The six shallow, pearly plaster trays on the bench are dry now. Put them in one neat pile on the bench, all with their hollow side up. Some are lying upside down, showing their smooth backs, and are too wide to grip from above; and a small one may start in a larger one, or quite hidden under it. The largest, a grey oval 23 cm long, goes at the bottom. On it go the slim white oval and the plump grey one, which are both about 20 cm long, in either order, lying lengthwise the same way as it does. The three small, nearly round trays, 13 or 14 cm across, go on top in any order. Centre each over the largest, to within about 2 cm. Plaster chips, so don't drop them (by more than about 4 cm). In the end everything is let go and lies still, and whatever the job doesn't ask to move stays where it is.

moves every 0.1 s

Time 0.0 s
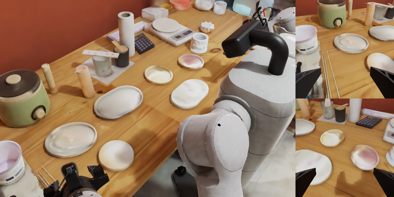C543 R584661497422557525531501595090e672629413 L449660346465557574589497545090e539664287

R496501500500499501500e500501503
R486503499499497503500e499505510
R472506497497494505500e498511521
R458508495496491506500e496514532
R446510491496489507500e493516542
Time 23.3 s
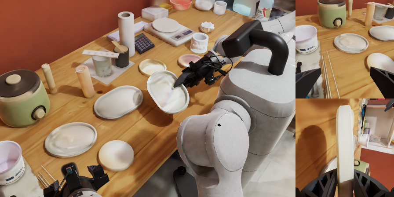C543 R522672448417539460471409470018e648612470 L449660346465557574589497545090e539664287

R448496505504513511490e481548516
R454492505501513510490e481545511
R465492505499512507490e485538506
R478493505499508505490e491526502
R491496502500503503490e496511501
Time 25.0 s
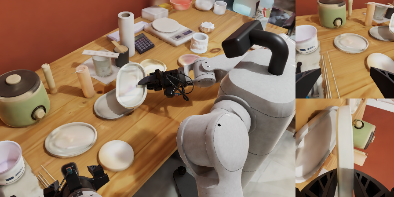C543 R489678460404528508471410468018e628654471 L449660346465557574589497545090e539664287

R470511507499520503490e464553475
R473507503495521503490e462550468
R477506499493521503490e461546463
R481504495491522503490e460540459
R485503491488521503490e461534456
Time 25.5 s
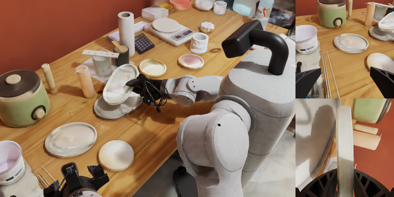C543 R478682463414526543466406489018e609677454 L449660346465557574589497545090e539664287

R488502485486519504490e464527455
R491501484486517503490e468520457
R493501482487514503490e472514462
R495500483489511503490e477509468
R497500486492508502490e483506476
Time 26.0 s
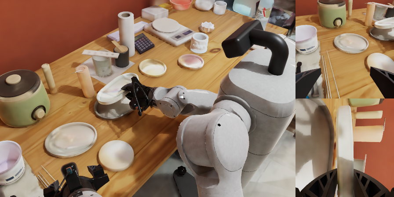C543 R475683456426533559472406518018e595686436 L449660346465557574589497545090e539664287

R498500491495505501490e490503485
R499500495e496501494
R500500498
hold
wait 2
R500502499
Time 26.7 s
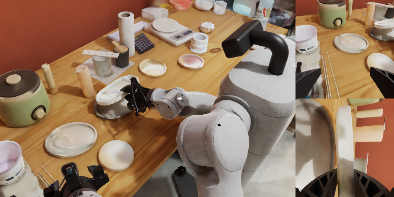C543 R475683454428534560474406522018e593687432 L449660346465557574589497545090e539664287

R499505499
R499508499500501500490e504505478
R500507499e504506471
R501508499
R500505501
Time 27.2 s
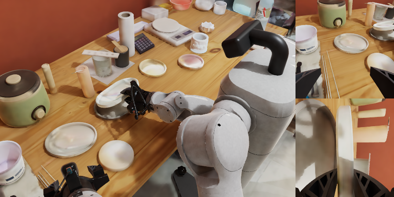C543 R475686453428534560474406522018e594688425 L449660346465557574589497545090e539664287

R500505500500501500490e501502482
R500504500e501502477
R500505499
R500503501
R500503501500501500490
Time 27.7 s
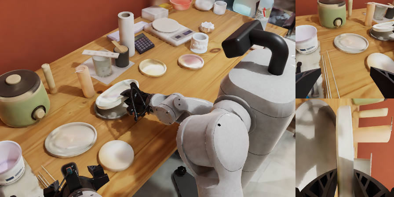C543 R474688453429534561474406522018e595689419 L449660346465557574589497545090e539664287

R500504500e500500485
R500503500e500500483
R500505500
R500503501500501500490
R500503500
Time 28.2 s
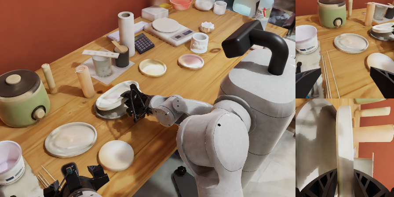C543 R474690453429534562474406522018e595689415 L449660346465557574589497545090e539664287

R500503500
R499504499e499499488
R499503499500501500490e499499488
hold
hold
